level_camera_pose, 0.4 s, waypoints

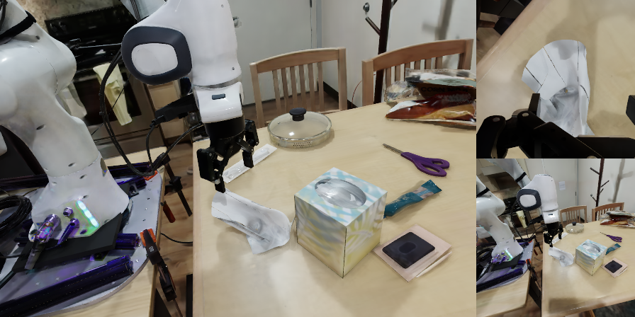R -64 354 484, -1 100 0, 63 1 78, 88. Camera 478, -9 53 84, 99 17 0
R484589371499600500563501578088

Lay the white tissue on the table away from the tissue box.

R485587370500600500562500578088
